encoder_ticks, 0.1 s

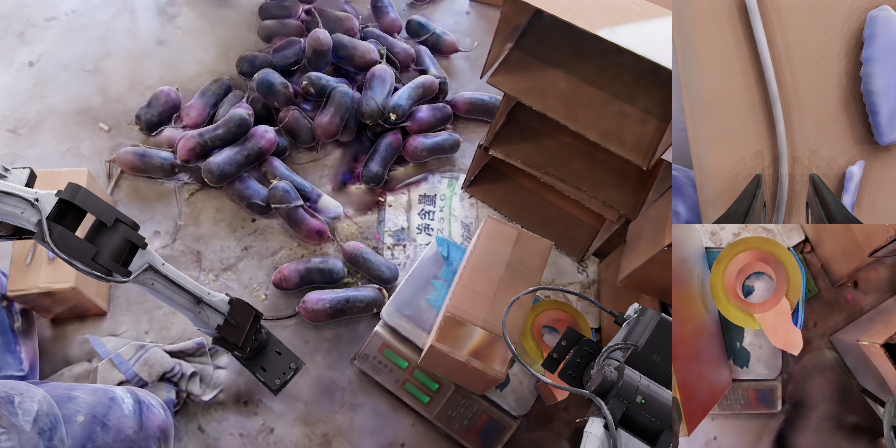R joints 8 75 86 -78 1 3, 275 -216 360, 39 3 -92, 8 -100 0, 98. L joints 111 128 116 -73 13 66, -127 687 201, 19 15 -97, 70 -71 2, 22. Camera -92 -48 1213, 32 28 -91, 66 -75 0
2139,2905,3031,1162,2063,2080,98,3312,3503,3366,1212,2198,2796,22

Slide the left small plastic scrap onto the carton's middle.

2139,2905,3031,1162,2063,2080,98,3296,3472,3364,1208,2187,2677,30
